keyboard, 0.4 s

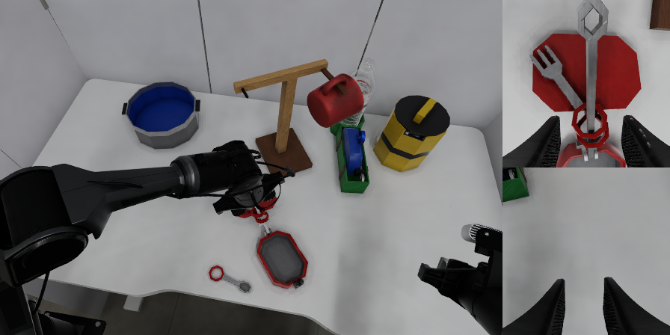R 321 512 134, 20 79 58, 95 0 -32, 25. L 4 620 305, 12 97 21, 90 -20 39, 43. Camera 716, 0 85 53, 100 0 0

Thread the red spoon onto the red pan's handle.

L> a20 f5 s24 i6 e19
